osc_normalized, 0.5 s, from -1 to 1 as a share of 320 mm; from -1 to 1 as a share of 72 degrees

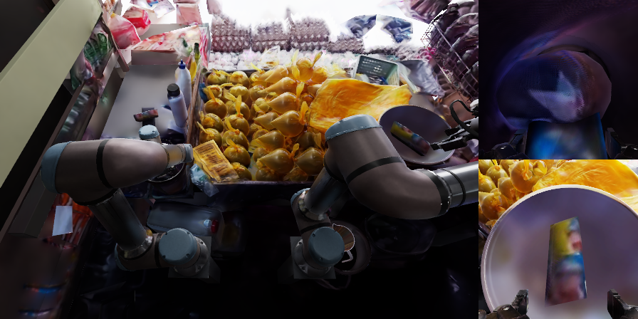R 321 -649 500, 33 27 -90, 62 -78 0, 88. L 373 431 112, -21 3 -98, -17 -98 0, 88. Camera -167 18 1177, 52 3 -85, 1 -100 -3

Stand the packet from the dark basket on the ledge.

[0.000, 0.000, 0.000, 0.000, 0.000, 0.000, -1.00, -0.002, 0.001, -0.002, 0.000, 0.000, 0.000, -0.09]
